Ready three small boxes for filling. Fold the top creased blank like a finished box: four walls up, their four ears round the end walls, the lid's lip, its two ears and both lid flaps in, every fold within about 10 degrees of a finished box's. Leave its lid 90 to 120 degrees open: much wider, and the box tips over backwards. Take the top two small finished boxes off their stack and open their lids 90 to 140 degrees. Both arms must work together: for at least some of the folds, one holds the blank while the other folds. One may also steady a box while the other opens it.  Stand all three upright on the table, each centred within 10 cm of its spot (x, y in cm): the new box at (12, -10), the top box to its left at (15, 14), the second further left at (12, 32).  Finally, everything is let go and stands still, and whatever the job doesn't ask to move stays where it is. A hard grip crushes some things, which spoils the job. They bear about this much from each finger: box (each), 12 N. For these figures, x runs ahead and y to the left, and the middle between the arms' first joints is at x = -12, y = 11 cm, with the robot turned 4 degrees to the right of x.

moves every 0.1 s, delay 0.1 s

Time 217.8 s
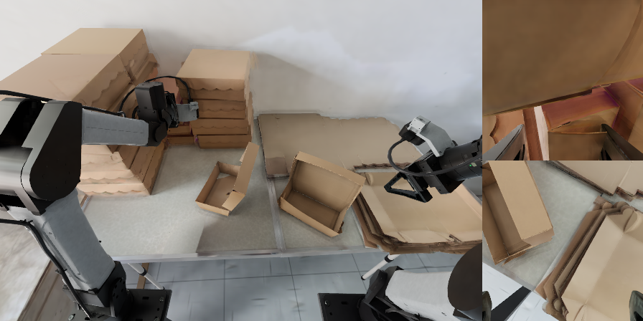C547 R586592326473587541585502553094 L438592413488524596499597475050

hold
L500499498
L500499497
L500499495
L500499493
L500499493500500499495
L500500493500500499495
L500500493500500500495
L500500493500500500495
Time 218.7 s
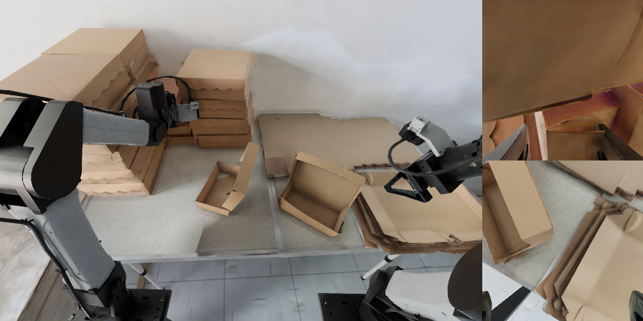C547 R586592326473587541585502553094 L438592413488524596499597476045

L500501493499500500495
L500501493499500500495
L500499494500500500495
L500497496500500499495
L500496498501500499495
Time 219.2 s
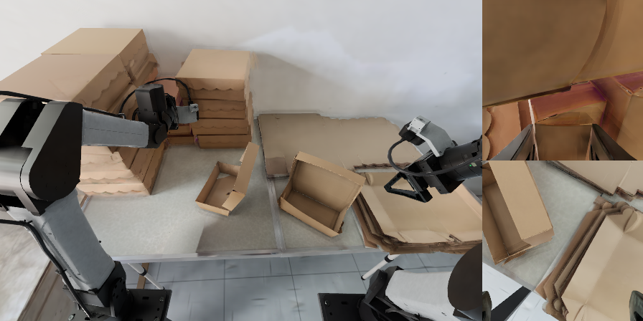C547 R586592326473587541585502553094 L438593412488525596499597475037

L501498499500500499495
L501501499500500500495
L501502500499500500495
L500501500499500500495
L500500500500500500495
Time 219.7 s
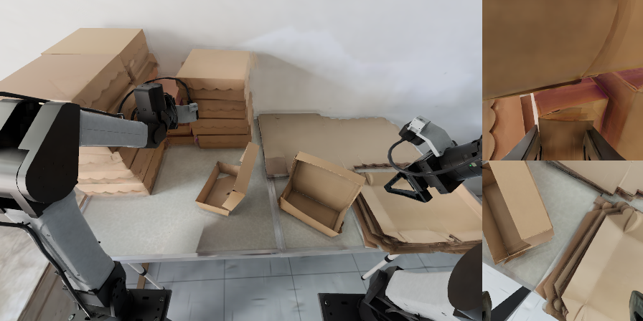C547 R586592326473587541585502553094 L438592411488524596499597475029

L500500500500500500495
L501500500500500500495
L500500500500500500508
hold
hold
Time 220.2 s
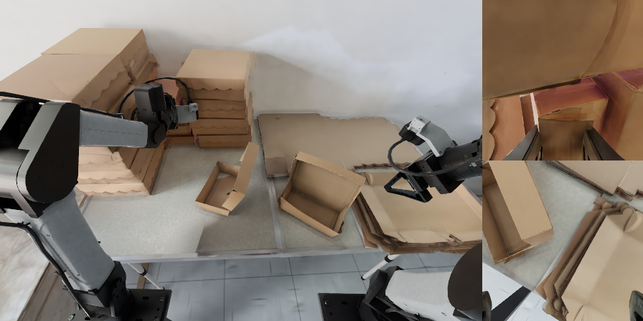C547 R586592326473587541585502553094 L438592411488524596499597475029

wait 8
L501491497
L501482495
L503473486
L505467479501501499500
L506456482501501500500
